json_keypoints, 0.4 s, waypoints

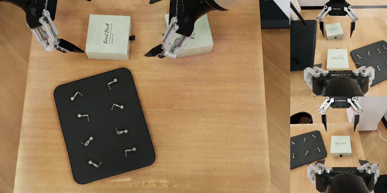R 613 40 529, 1 59 -81, 100 -1 0, 102. L 612 150 536, 0 -58 -81, -100 1 0, 102. Camera 303 2 1160, 28 6 -96, 6 -100 -4
{"right": {"points": [611.3, -30.3, 626.2, 551.8, 41.0, 528.8, 673.6, 39.3, 529.3]}, "left": {"points": [612.5, 220.1, 632.9, 551.3, 150.6, 535.3, 673.1, 149.3, 535.9]}}

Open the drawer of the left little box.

{"right": {"points": [612.4, -30.2, 625.8, 555.5, 40.6, 528.4, 670.9, 39.8, 528.8]}, "left": {"points": [614.3, 210.9, 619.1, 553.3, 142.5, 520.5, 675.1, 141.2, 521.3]}}
